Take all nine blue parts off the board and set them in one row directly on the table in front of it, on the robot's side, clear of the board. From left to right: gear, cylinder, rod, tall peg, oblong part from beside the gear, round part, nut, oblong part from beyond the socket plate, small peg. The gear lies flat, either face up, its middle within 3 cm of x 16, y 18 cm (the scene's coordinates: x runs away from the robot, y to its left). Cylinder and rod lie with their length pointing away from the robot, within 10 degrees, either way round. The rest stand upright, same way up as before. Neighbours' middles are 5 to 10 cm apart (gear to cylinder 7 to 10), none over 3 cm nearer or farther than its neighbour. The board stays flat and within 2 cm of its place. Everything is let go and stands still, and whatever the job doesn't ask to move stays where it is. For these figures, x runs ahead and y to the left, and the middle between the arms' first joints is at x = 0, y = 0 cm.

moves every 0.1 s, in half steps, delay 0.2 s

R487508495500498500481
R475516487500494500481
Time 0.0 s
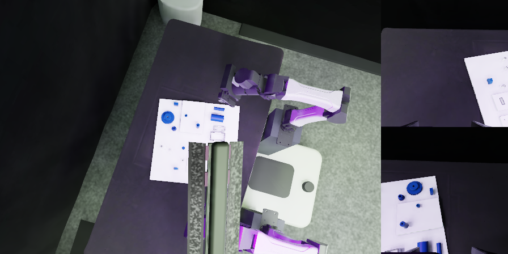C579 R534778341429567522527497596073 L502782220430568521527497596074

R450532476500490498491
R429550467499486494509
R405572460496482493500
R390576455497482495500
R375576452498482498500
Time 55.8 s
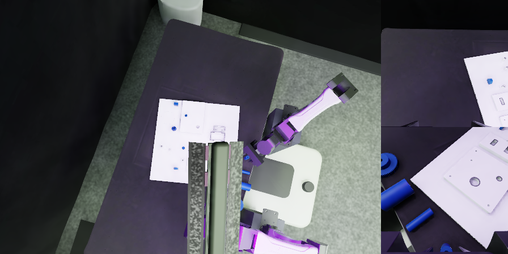C579 R566824279444572459440498580033 L502782220430568521527497596074

R498494498
R498494498
R497478497
R495460497
R493428497
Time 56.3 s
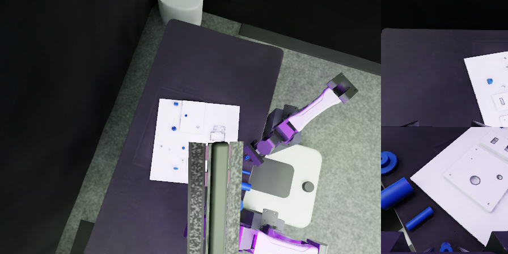C579 R567824279444573460440498580033 L502782220430568521527497596074

R487394495495500505500
R460390521495514507500
R441406550497528505500
R424446582500540500500
R419474590501542496500
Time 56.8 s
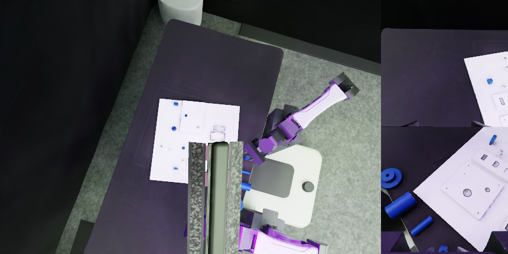C579 R561809282439570463447498585033 L502782220430568521527497596074

R408490594501540496500
R398490594500538500500
R383480593497534507500
R369472593497532513500
R361466592496528517500
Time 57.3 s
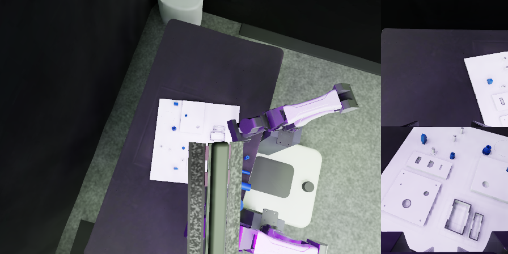C579 R545810304437576489480498598033 L502782220430568521527497596074

R357464593498524521500
R357468595498520521500
R355470596500516518500
R355480594500512516500
R356486589502510516500
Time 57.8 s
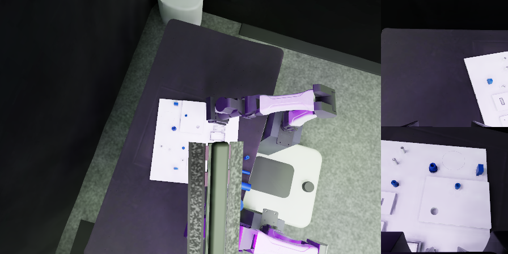C579 R522811325435576503503498600033 L502782220430568521527497596074

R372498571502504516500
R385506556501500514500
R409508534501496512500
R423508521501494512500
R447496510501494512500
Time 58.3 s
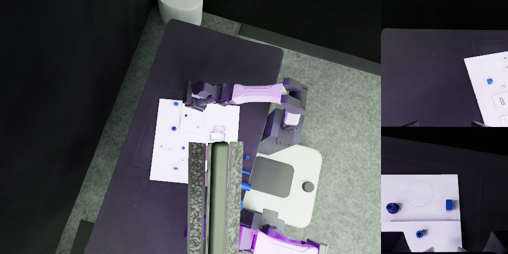C579 R500816340434574509511498599033 L502782220430568521527497596074

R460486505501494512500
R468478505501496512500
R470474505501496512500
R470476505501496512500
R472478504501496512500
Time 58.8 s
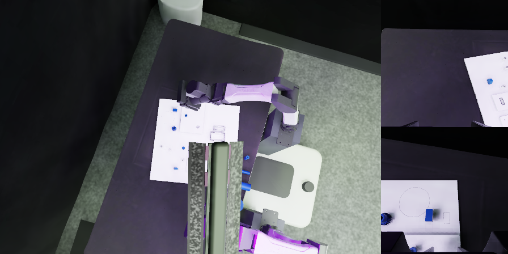C579 R497818341433574508510498599033 L502782220430568521527497596074

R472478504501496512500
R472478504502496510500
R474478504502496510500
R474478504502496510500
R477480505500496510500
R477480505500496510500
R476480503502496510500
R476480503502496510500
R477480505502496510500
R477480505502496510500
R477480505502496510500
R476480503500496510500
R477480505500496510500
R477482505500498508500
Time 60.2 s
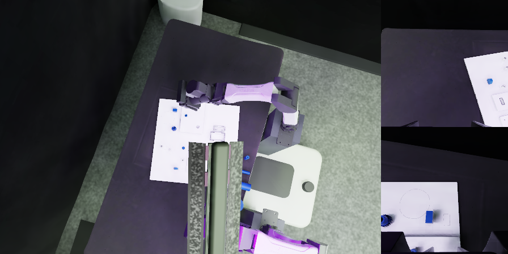C579 R497818341432573508509498600033 L502782220430568521527497596074

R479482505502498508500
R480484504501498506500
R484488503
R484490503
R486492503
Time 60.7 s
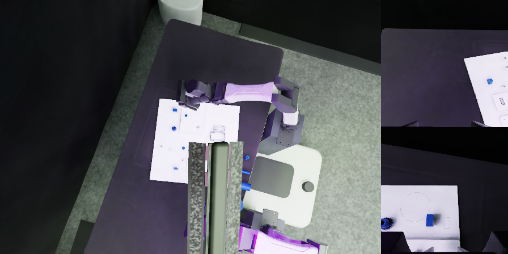C579 R496816341431572508509498600033 L502782220430568521527497596074

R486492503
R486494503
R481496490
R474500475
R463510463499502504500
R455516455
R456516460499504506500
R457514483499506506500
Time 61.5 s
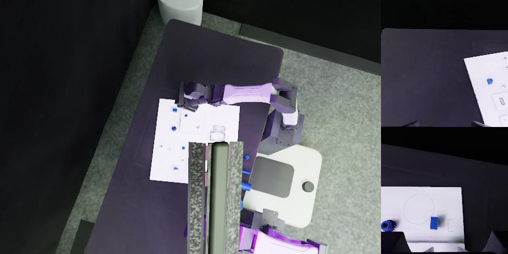C579 R493818336431573507508498600033 L502782220430568521527497596074

R457508501501508506500
R457504510502508508500
R461502509502506508500
R469502507500504508500
R471502506499504506500
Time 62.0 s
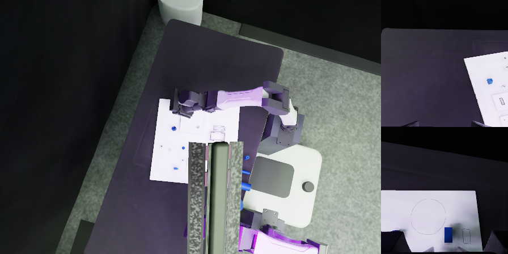C579 R488823334432573508510498600033 L502782220430568521527497596074

R469502507499504506500
R468502505499504506500
R470502505499504506500
R477500505499502506500
R479496505501502506500
